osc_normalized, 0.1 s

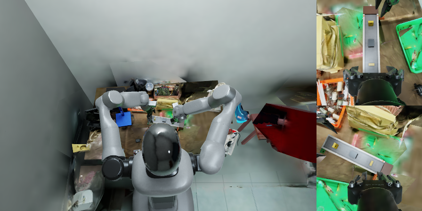R 429 -136 109, 18 2 -98, 20 -98 1, 33. L 498 32 81, -6 -25 -97, -97 26 0, 92. Camera -193 9 1502, 49 -1 -87, -6 -100 -2

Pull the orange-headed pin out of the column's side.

[-0.024, -0.025, -0.026, -0.002, 0.011, -0.114, 0.37, 0.000, 0.000, 0.000, -0.004, 0.003, 0.005, -0.81]
